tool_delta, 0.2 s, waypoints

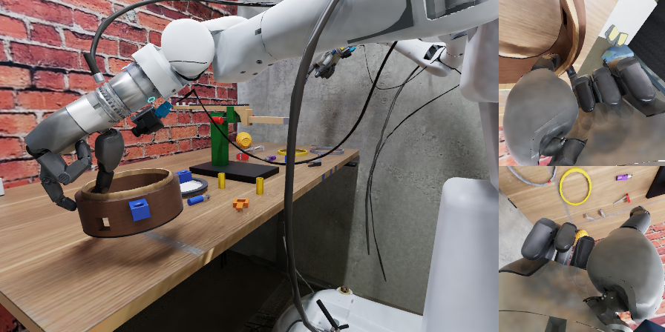R 290 -100 1317, -26 92 -29, 28 -22 -93, 95, tips -81 -110 227, -78 -230 224, -30 -140 134, -6 -137 139, 10 -146 127. L -257 150 411, 5 100 0, -81 4 -59, 13, tips -54 160 215, -55 182 216, -28 153 120, -7 157 116, 12 161 110. Camera 242, 0 22 98, 100 0 0

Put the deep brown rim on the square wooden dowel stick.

R488514507496503490500 L492474483505504507487t500500500i500500500
